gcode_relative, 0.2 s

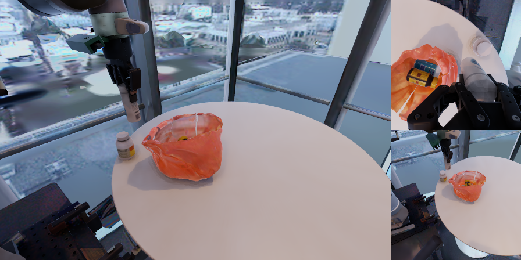R 438 112 233, 2 -2 -100, 0 100 -2, 42. Camera 163 -406 454, 63 57 -53, 67 -74 -2

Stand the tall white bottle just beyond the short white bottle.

G91 G1 X18.8 Y16.2 Z-24.0 A-0.1 B0.0 C0.1 S2.6
